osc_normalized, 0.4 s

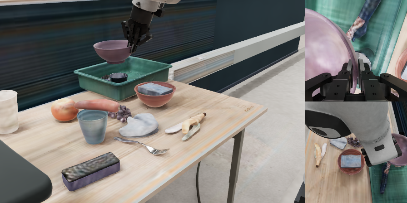R 717 -161 185, 35 6 -93, -92 -16 -36, 7. Camera 23 597 409, 57 -72 -40, -79 -62 0

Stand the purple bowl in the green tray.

[0.107, -0.354, -0.028, 0.002, -0.008, 0.047, 1.00]
